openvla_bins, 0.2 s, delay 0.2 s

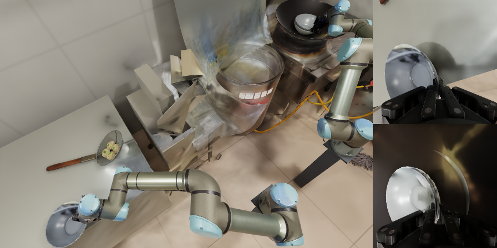R 981 -732 1553, 2 1 100, -1 100 -1, 12. L -505 488 1014, -40 55 73, 91 15 38, 7. Camera 1122, -9 -55 -83

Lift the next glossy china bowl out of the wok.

127 124 119 107 129 129 1 128 128 128 128 128 128 1
